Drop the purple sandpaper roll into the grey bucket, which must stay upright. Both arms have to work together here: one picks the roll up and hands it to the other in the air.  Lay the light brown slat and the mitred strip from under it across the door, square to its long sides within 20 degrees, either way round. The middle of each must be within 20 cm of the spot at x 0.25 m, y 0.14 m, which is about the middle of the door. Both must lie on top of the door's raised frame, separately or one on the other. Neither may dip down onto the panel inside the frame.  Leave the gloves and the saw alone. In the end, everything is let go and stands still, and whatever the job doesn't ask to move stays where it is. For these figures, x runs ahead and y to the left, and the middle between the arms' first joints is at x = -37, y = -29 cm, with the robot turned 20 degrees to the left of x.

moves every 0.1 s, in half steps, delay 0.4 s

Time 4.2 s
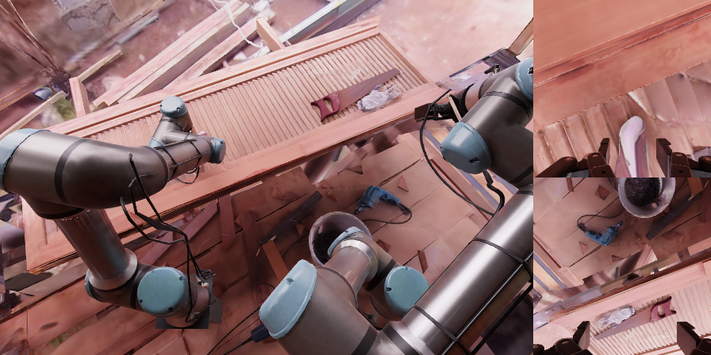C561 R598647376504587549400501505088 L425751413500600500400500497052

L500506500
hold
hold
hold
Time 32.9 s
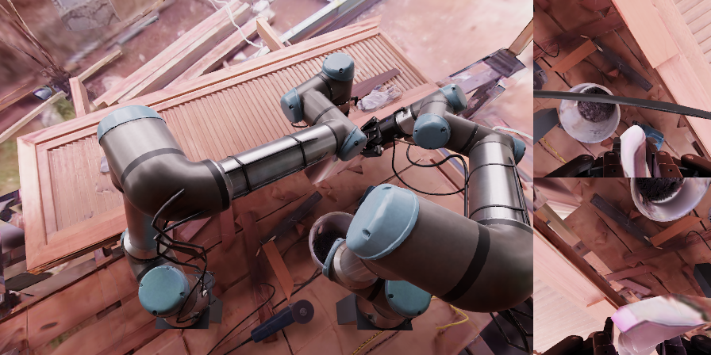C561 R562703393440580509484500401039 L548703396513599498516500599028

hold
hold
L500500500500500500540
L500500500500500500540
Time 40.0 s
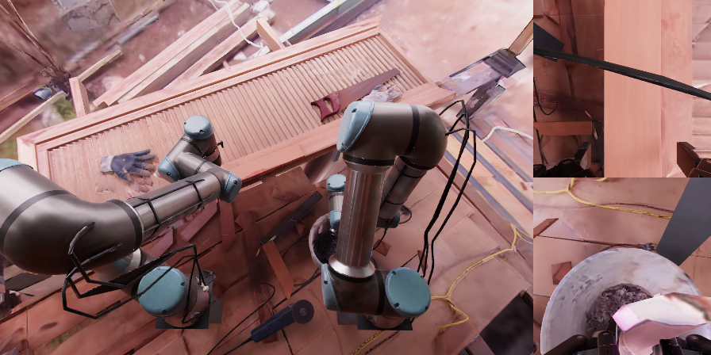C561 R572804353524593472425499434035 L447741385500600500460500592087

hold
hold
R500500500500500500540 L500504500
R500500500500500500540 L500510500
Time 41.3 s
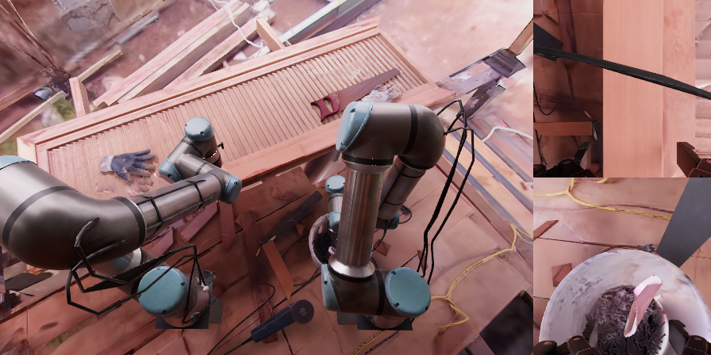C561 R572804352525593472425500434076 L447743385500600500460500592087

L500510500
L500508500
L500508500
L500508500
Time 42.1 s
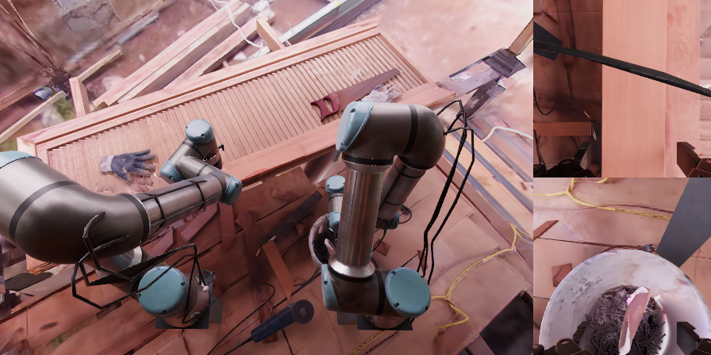C561 R572804352525593472425500434088 L447746385500600500459500591087

L500506500
L498504500
hold
hold
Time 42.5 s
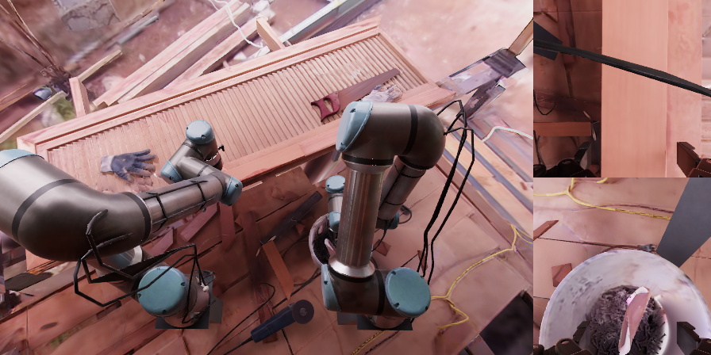C561 R572804352525593472425500434088 L447747385500600500459500591087

hold
hold
R500494500 L500500500500500502460
R500488500 L500500500500500500460
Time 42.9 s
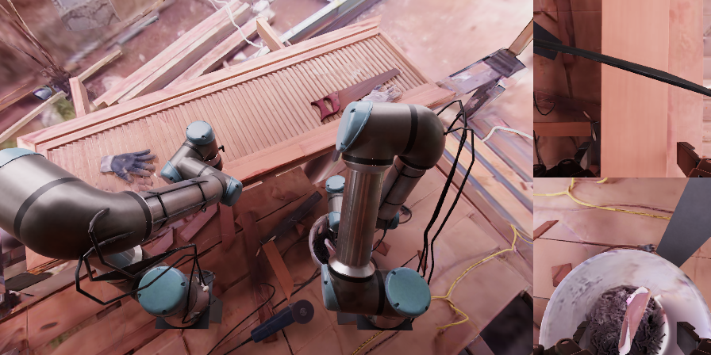C561 R572804352525593472425500434088 L447747385500600500459500591087

R500476500 L500498500500500500460
R500464500
R500456500 L500498500500500500460
R500452500 L502498500500500500460
R500456502 L502498500500500500460
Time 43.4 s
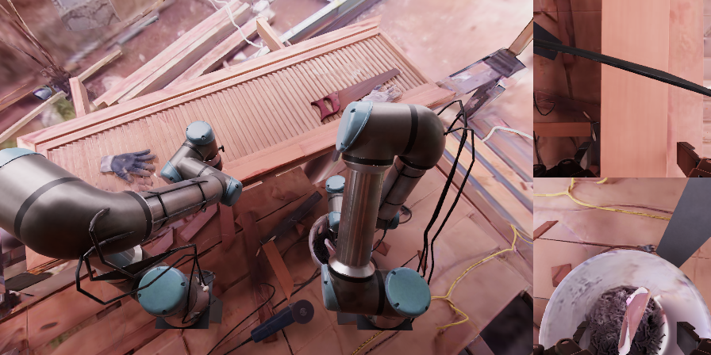C561 R572804352525593472425500434088 L447747385500600500459500591084

R500458502 L502498500500500500460
R500460502
R500460502
R500468500
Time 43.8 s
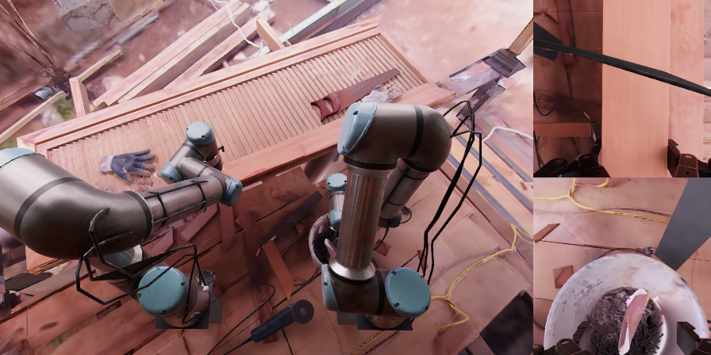C561 R572799352525593472425500434088 L447748385500600500459500591064

R500462500 L500484502
R500456500 L500472502
R500450500 L500450500
R500448502 L500434500
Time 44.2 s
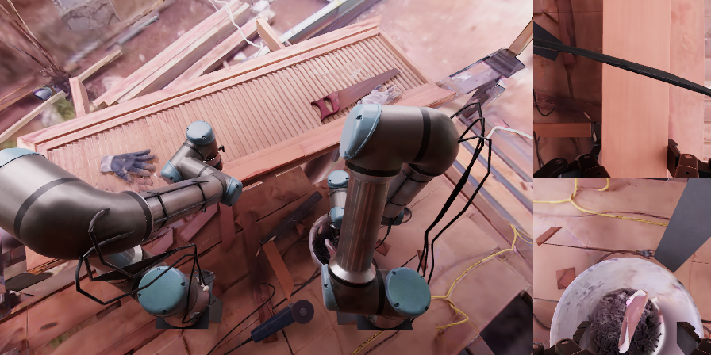C561 R572794352525593472425500434088 L447747385500600500459500591064

R500460502 L500444500
R500472502 L498460500
R500484500 L498476500
R500492500 L498488500
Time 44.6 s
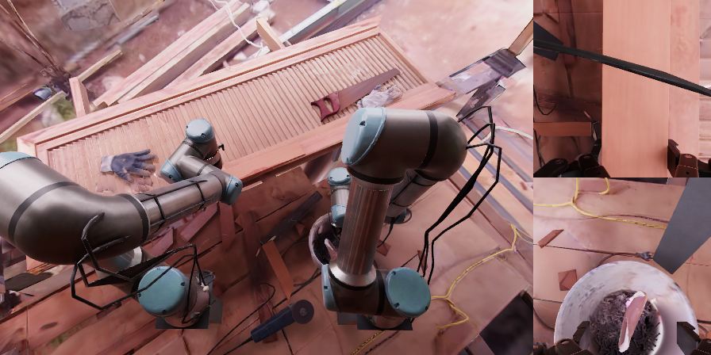C561 R572789352525593472425500434088 L447744385500600500459500591064

R500496500 L498494500
hold
hold
hold
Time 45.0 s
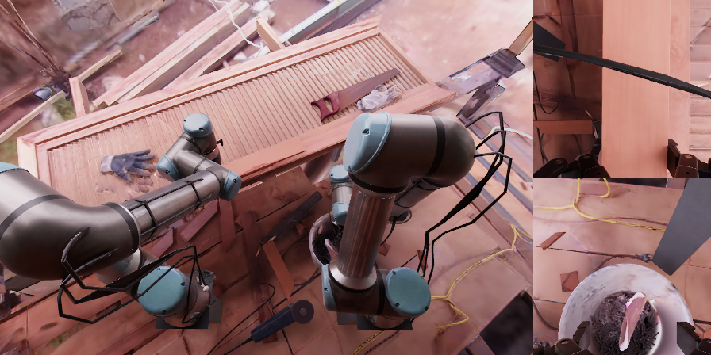C561 R572785352525593472425500434088 L447739385500600500459500591064

hold
hold
hold
hold
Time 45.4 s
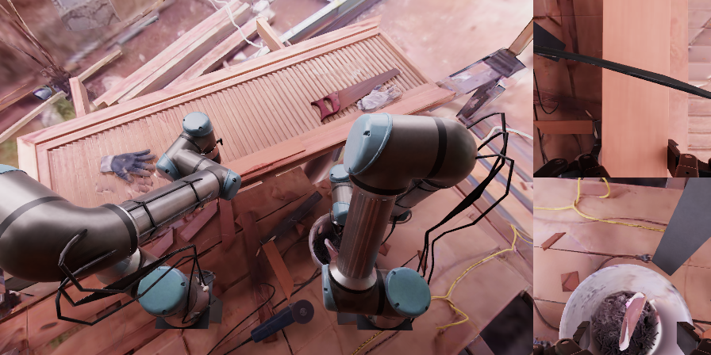C561 R572785352525593472425500434088 L447738385500600500459500591064

hold
hold
hold
hold
L501502504500498500490
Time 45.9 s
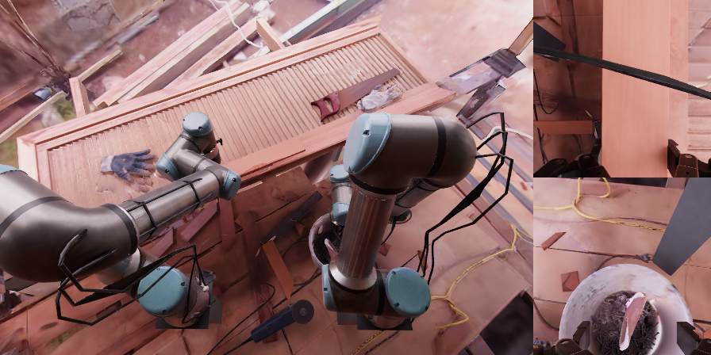C561 R572785352525593472425500434088 L447738385500600500459500591064

L504498515500490500490
L507494533500480500490
L510488558500466500490
L513486583500452500490
L514484605500440500490
L513484627500428500490
L512486645500418500490
L508488661500408500490
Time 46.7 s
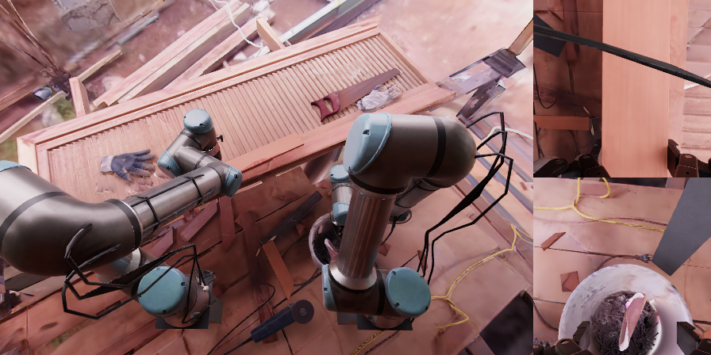C561 R572785352525593472425500434088 L448738388500600500455500589064

L502492672498402500490
L493498679498398500490
L487506684498394500490
L479512683500394500490
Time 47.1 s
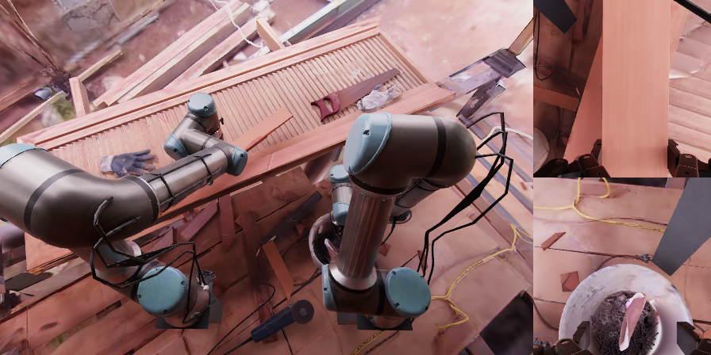C561 R572785352525593472425500434088 L450736403500600500430500571064

L471518678500396500490
L466524671500400500490
L460528658500404502490
L458530646500412502490
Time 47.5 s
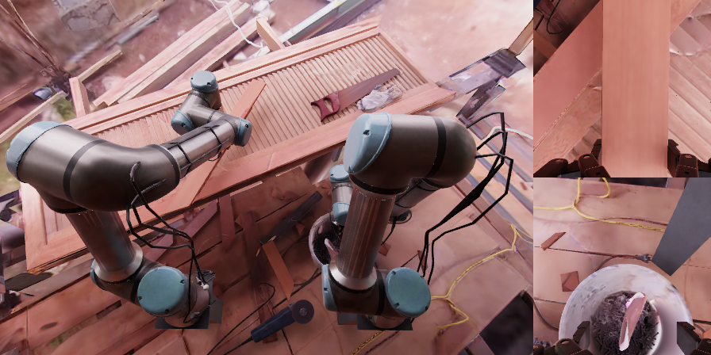C561 R572785352525593472425500434088 L450735424500600500407500537064

L458530627500420502490
L459528607500432500490
L466524586500444500490
L473518561500460500490
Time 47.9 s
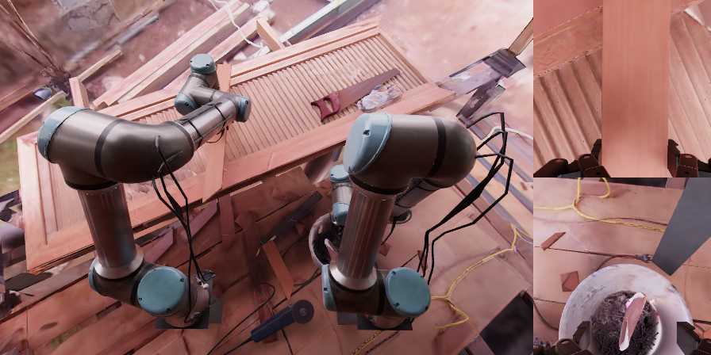C561 R572785352525593472425500434088 L446738445500600500400500495064

L482512540500474500490
L489508523500486500490
L494504511498492500490
L495502505
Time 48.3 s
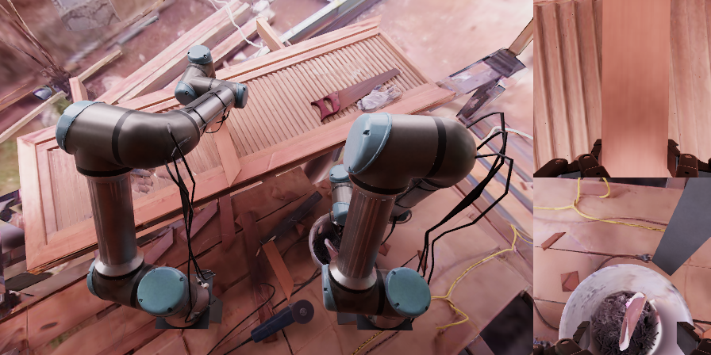C561 R572785352525593472425500434088 L442741458500600500406500466064

hold
hold
hold
hold
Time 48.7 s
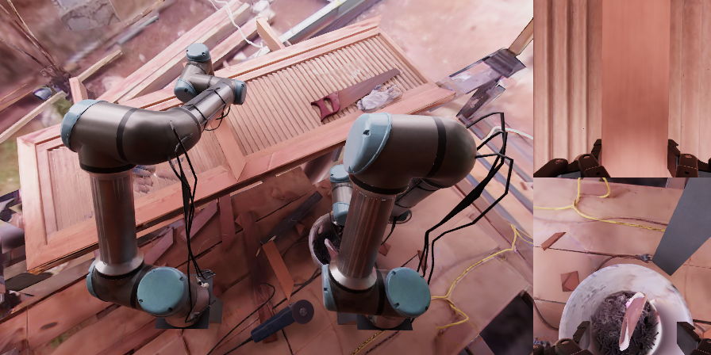C561 R572785352525593472425500434088 L440742462500600500409500459064

L500502500
L500506498
L502508498
L502510500
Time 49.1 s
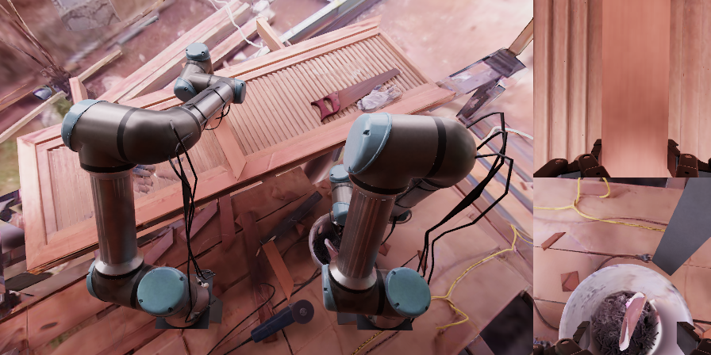C561 R572785352525593472425500434088 L440742462500600499409500458064

L502512500
L500512498
L500512498
L500512498
L500510498
L502510500
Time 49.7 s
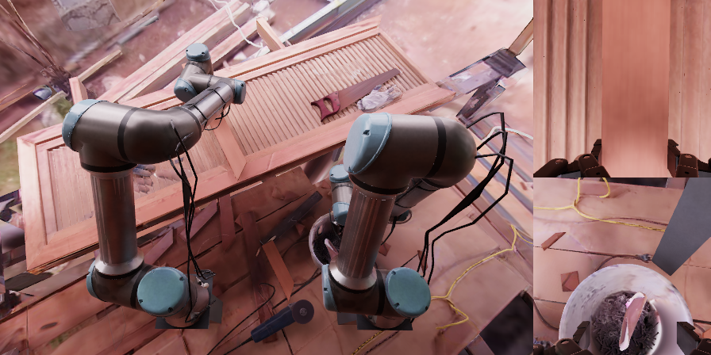C561 R572785352525593472425500434088 L440743463500600499409500458064

L502510500
L502510500
L500510498
L500510498
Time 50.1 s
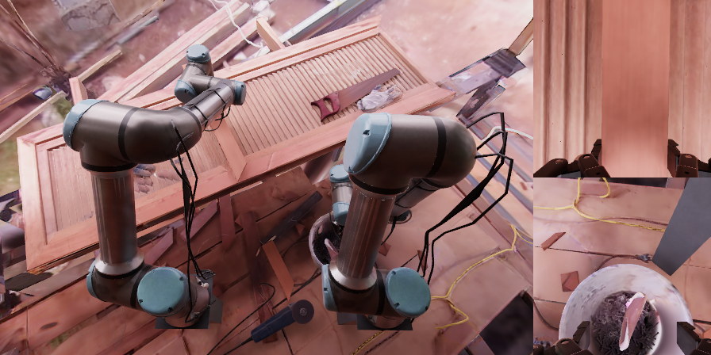C561 R572785352525593472425500434088 L440745462500600499409500458063

L500510498
L500510498
L500508498
L500506498
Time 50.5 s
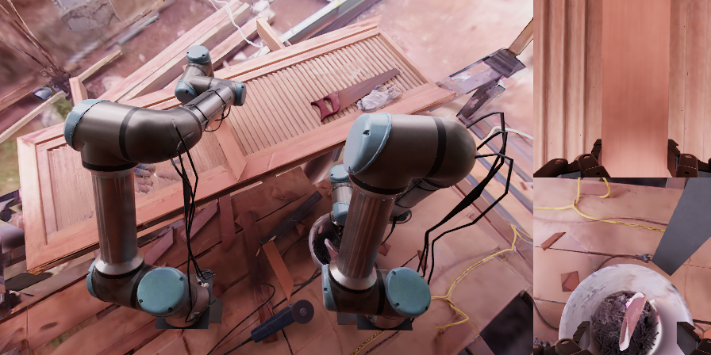C561 R572785352525593472425500434088 L440746463500600499409500458063

L502504500
hold
hold
hold
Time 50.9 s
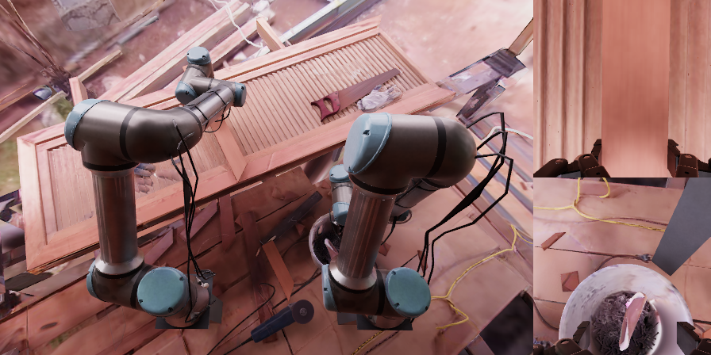C561 R572785352525593472425500434088 L440746462500600499409500458063

L500500498502500500524
L500498498500500500524
L500490498500500500524
L500480500500500500524
L500450500500500500524
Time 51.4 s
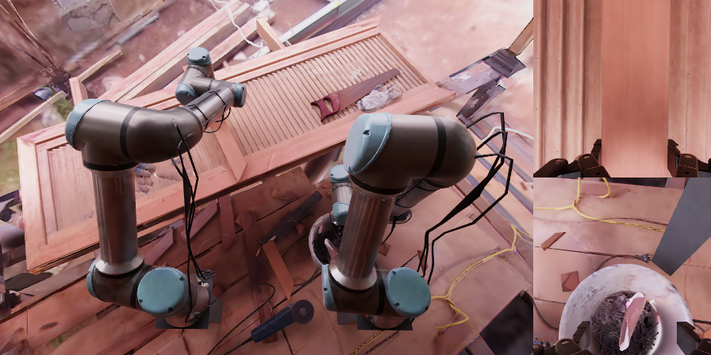C561 R572785352525593472425500434088 L440747462500600499409500458063

L500426502500500500510
L500396502
L500376502
L500398502
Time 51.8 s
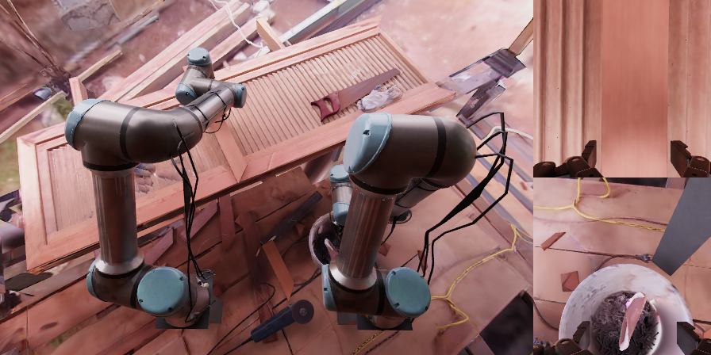C561 R572785352525593472425500434088 L440747462500600499409500458083

L500426500
L498454500
L498476500
L500486500
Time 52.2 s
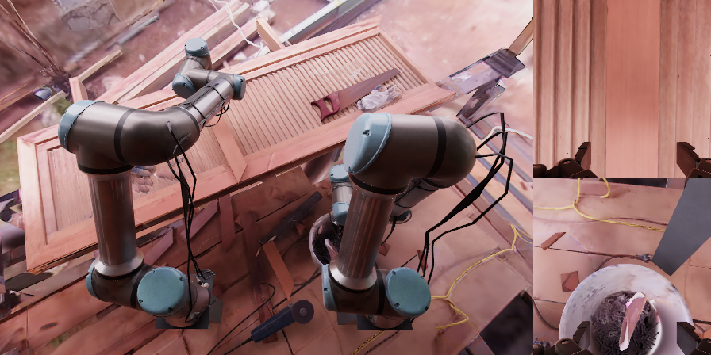C561 R572785352525593472425500434088 L440736462500600499409500458087

L500490502
L500494502
L500496502
hold
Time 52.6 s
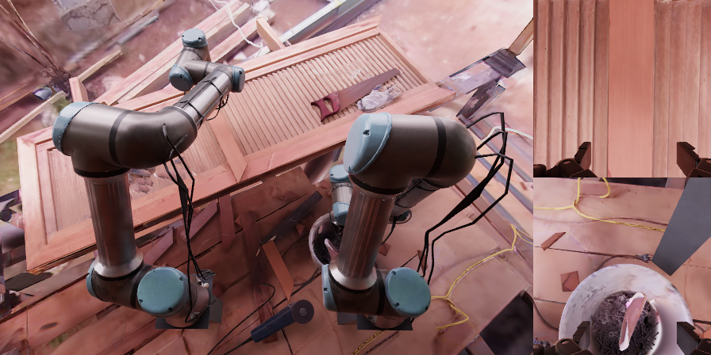C561 R572785352525593472425500434088 L440730462500600499409500458087

hold
hold
hold
hold
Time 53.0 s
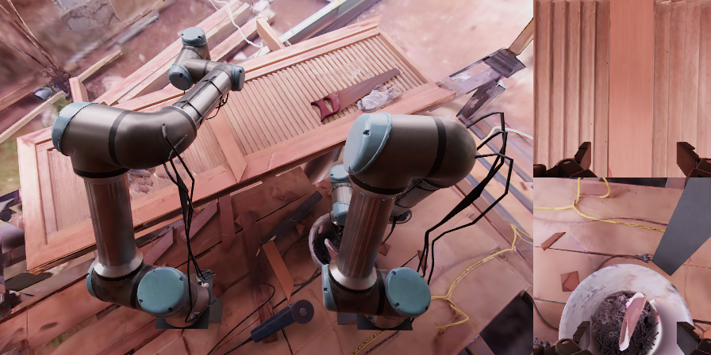C561 R572785352525593472425500434088 L440729462500600499409500458087

hold
hold
hold
hold
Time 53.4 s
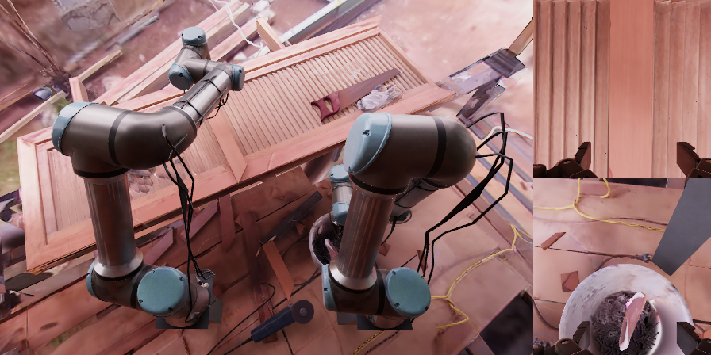C561 R572785352525593472425500434088 L440729462500600499409500458087

hold
hold
hold
hold
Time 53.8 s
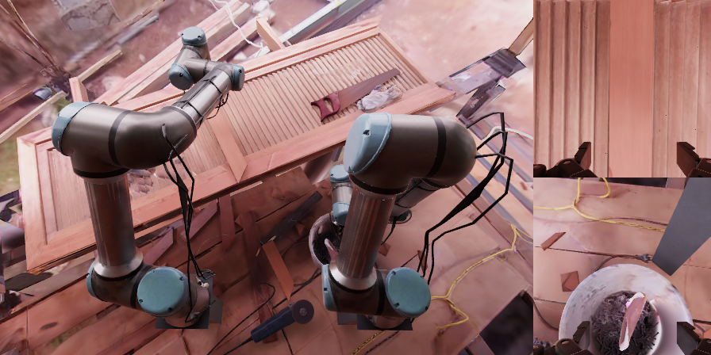C561 R572785352525593472425500434088 L440729463500600500409500458087

hold
hold
hold
hold
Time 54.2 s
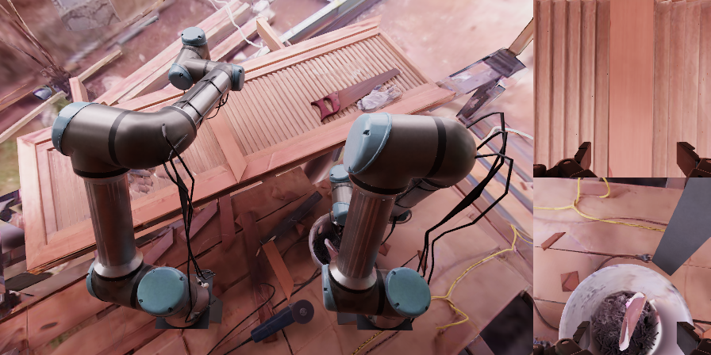C561 R572785352525593472425500434088 L440729463500600500409500458087

done
